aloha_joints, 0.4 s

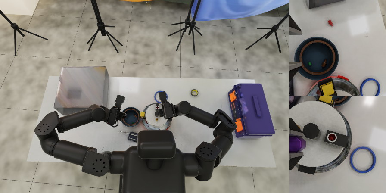R joints -51 -43 66 -120 -140 35 -89, 339 -78 227, 19 7 -98, 23 -97 -2, 28. L joints -106 76 -123 -137 126 33 53, 324 213 243, 33 -11 -94, -31 -95 0, 49. Camera -19 35 1404, 38 1 -92, 3 -100 0
[-1.851, 1.321, -2.155, -2.390, 2.207, 0.572, 0.930, 0.46, -0.887, -0.753, 1.156, -2.095, -2.447, 0.619, -1.556, 0.26]

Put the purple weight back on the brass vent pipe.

[-1.851, 1.321, -2.155, -2.390, 2.207, 0.572, 0.930, 0.47, -1.025, -0.728, 1.371, -2.198, -2.441, 0.358, -1.570, 0.00]
